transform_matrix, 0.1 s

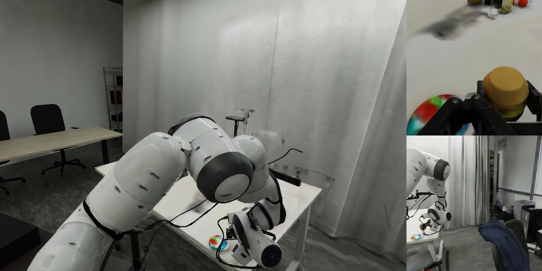R 572 -215 76, 79 47 -41, 52 -85 2, 49. Camera -262 -370 722, 91 34 -25, 35 -94 0
matrix: 0.338 0.519 0.785 0.572 0.227 -0.855 0.467 -0.215 0.914 0.020 -0.406 0.076; gripper: 0.049

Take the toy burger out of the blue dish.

matrix: 0.347 0.534 0.771 0.590 0.212 -0.846 0.490 -0.240 0.913 -0.007 -0.407 0.063; gripper: 0.009
